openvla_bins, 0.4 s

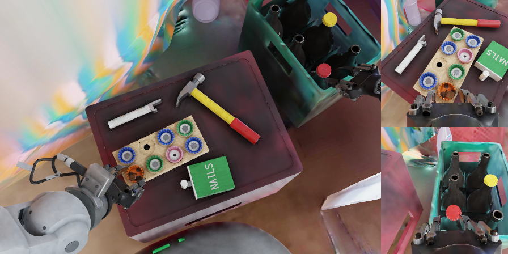R 342 -125 1146, -42 -26 87, 76 -62 18, 36. L -117 100 995, 28 -16 95, 83 54 -15, 43. Camera 1389, 0 -27 -96

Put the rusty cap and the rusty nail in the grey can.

131 127 130 128 128 128 94 128 127 128 129 128 128 114
